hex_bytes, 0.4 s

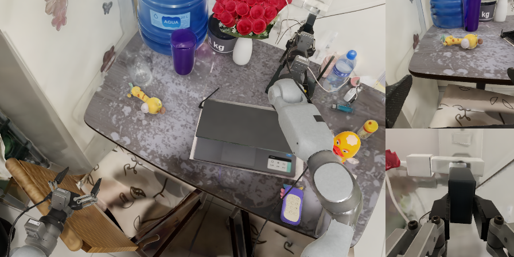R 402 917 843, 38 7 92, 92 6 -39, 25. L -305 1021 362, 30 27 91, 95 1 -32, 100. Camera 1177, 1 89 45, 100 -2 0

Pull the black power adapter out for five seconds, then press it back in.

80A805804800800800FFF800800800800800800000
